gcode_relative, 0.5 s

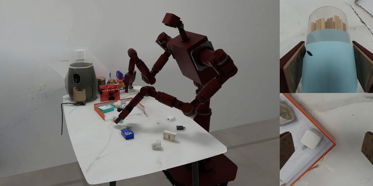R 372 -289 120, 12 -10 -99, -62 -78 0, 74. L 562 82 49, 53 -35 -77, -56 -83 -1, 44. Camera 986 1678 841, -32 -88 -34, -94 34 0

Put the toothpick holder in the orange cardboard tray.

T2 G91 G1 X-23.7 Y-100.2 Z-2.3 A-0.9 B1.4 C-13.2 S33.3
